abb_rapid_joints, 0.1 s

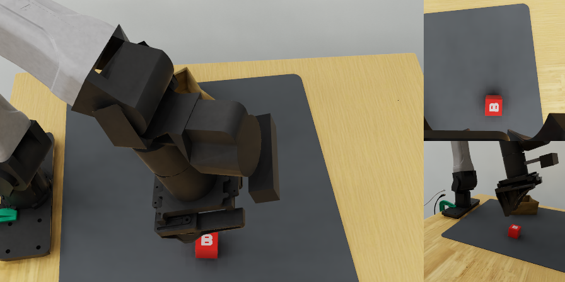R joints -26 76 50 -45 -6 -16, 221 -105 80, 34 -6 -94, -17 -99 0, 52. Camera 211 -398 683, 8 56 -83, 99 -14 0
MoveAbsJ [-26.4,76.3,50.0,-44.5,-5.5,-15.9], vmax, fine, tool0;
g_MoveTo 51.7;

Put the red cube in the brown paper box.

MoveAbsJ [-27.0,81.3,46.7,-37.1,-5.9,-16.1], vmax, fine, tool0;
g_MoveTo 52.1;
